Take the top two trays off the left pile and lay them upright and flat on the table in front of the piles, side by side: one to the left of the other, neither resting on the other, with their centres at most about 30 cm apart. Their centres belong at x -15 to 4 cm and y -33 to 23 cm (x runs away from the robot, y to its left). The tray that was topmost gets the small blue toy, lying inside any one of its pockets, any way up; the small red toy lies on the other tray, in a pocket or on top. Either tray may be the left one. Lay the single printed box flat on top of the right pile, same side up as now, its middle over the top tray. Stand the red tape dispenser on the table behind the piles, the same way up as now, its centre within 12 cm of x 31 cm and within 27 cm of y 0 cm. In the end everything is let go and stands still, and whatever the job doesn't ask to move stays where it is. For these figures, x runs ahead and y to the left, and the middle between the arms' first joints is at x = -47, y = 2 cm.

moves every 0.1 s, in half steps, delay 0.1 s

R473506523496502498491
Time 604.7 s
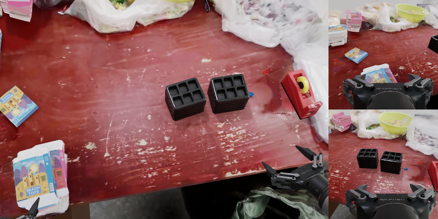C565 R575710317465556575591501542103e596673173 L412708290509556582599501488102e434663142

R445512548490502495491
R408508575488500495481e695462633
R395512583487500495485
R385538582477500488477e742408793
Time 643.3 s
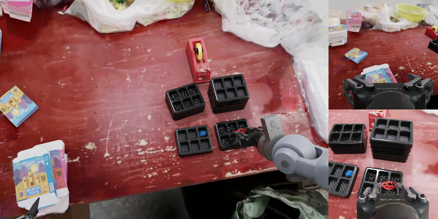C565 R562751349481582554594500533037e641643263 L412708290509556582599501488102e434663142

R500502498500500500512
hold
hold
hold
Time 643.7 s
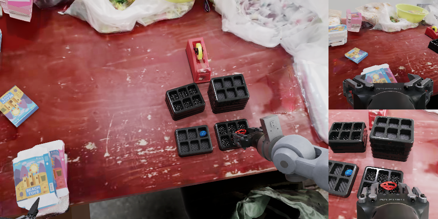C565 R562751348481582554594500533049e641643263 L412708290509556582599501488102e434665143

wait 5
R500486496 L488516533498488500500
R503474492 L477530566498476500500
R516448486 L474542598498470498500e459592580
R528430483 L468554611496464496500e407568595
R549416475502500500514 L467560617496462498500
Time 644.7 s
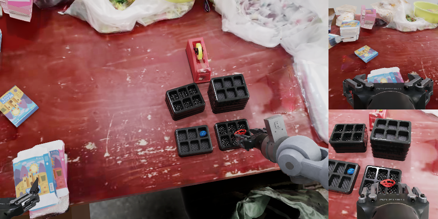C565 R564745345481582554594500533049e643638259 L406714305494557582600500508102e429677155

R564412469500500500514 L466568615494462497500
R580414468500500498527 L467568617494462497500e446574649
R582416470502500498520 L464568615492460497500e485578657
R571434473502502498523 L464568615494460497500
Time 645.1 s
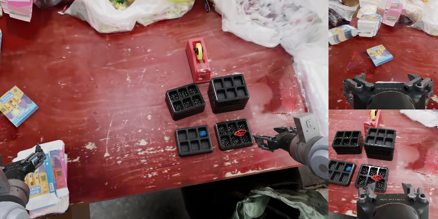C565 R577729339481582553594500534071e648621246 L398726328471560575593499536102e415691181

R558448480502502500514 L463570617494460497500
R529470491500500500509 L462574615494460497500e543546665
R514486501e496480496 L460574612494460497500e531520666
R498494504e499492506 L462570591492466497500
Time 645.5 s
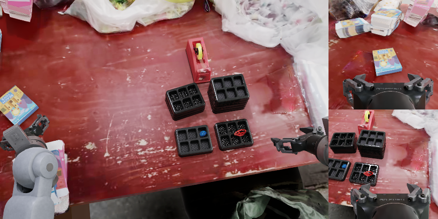C565 R587721335482582554594500533090e648609236 L390738352452562562579499562102e423703213

L468562573492472497500
L478538536494484499500e501490564
L493520509496494500500e488492521
L496508498
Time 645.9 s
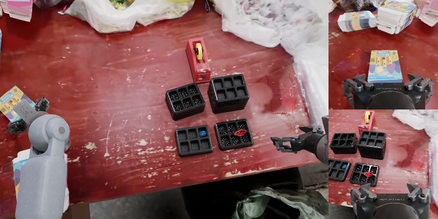C565 R587721336482582554594500533090e647608236 L385747364444565552568500574102e427704234

hold
hold
hold
L480520518
L460540534
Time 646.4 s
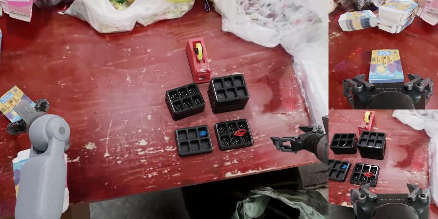C565 R587721336482582554594500533090e647608236 L385748365444565551568500574102e426703235

L452544531
L464540520e469480527
L476530516e470482521
L476522514
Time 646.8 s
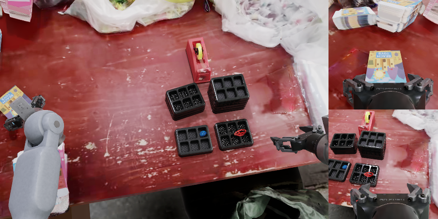C565 R587721336482582554594500533090e647608236 L378755371444565551567500574102e422700240

L489514509500500500494
L494506501500500500494
L498500500500500500487
L498500500500500500487
